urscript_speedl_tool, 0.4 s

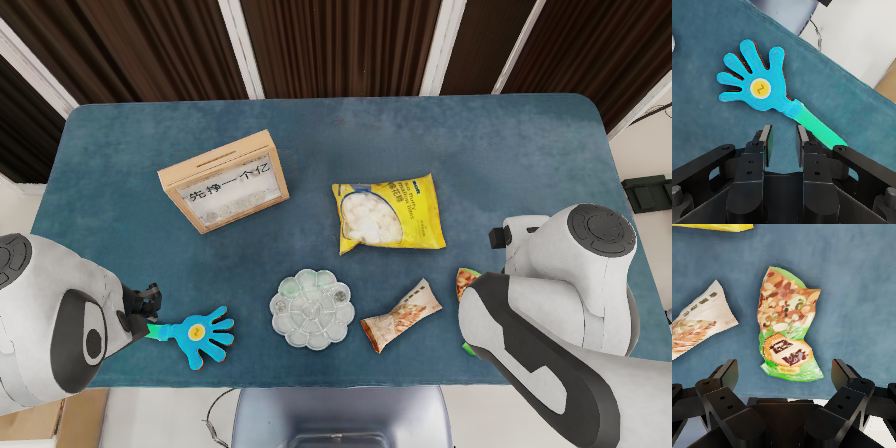R 272 749 170, 0 100 -1, 100 0 5, 85. L -354 725 136, 0 100 1, -85 0 -53, 22. Camera 892, -2 92 39, 100 2 0

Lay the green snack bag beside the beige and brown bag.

halt
